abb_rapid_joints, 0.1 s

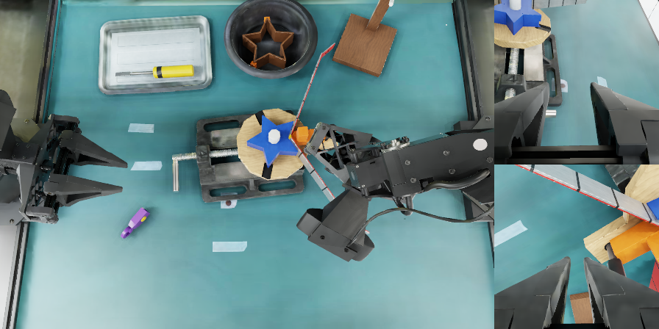R joints 11 0 25 -16 69 -44, -6 -142 133, 28 1 -96, 46 88 14, 9. L joints -15 -45 83 -24 -24 6, -36 202 164, -9 -96 -28, -98 3 21, 33. Camera -139 0 674, 23 2 -97, 0 -100 -2
T_ROB_R: MoveAbsJ [10.9,-0.4,24.7,-16.4,69.1,-43.9], vmax, fine, tool0;
T_ROB_R: g_MoveTo 9.2;
T_ROB_L: MoveAbsJ [-15.1,-45.1,83.5,-23.8,-24.3,5.6], vmax, fine, tool0;
T_ROB_L: g_MoveTo 33.1;

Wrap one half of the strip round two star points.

T_ROB_R: MoveAbsJ [6.3,0.6,21.6,-6.0,69.3,-31.4], vmax, fine, tool0;
T_ROB_R: g_MoveTo 6.0;
T_ROB_L: MoveAbsJ [-35.4,-37.4,86.6,-48.6,-40.3,9.4], vmax, fine, tool0;
T_ROB_L: g_MoveTo 34.3;
